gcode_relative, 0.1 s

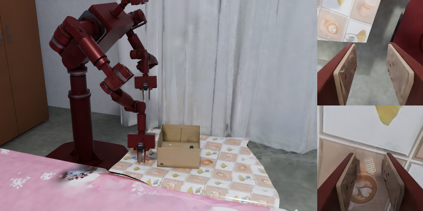R 341 -296 27, 6 -19 -98, -97 -25 -1, 24. L 193 151 211, 12 -23 -97, -94 -33 -4, 27. Camera 959 -1740 905, -32 88 -34, 94 34 0

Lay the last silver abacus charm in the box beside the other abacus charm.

T1 G91 G1 X-0.2 Y0.1 Z-1.8 A-0.4 B-0.1 C0.0 S24.0
T2 G91 G1 X0.0 Y0.0 Z0.0 A0.0 B0.0 C0.0 S26.0
